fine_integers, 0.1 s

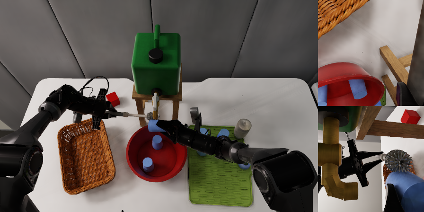R 358 0 192, 44 87 -20, -3 -21 -98, 38. L 422 186 161, 25 -45 -86, 94 -9 33, 14. Camera -6 -23 896, 54 4 -84, 5 -100 -2
35772,-43,19170,-17489,3582,-3881,3840,42156,18633,16124,19939,16746,-1363,1423

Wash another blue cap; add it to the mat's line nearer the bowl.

35771,-42,19169,-17489,3581,-3881,0,41225,14785,17120,19866,16740,-1498,0
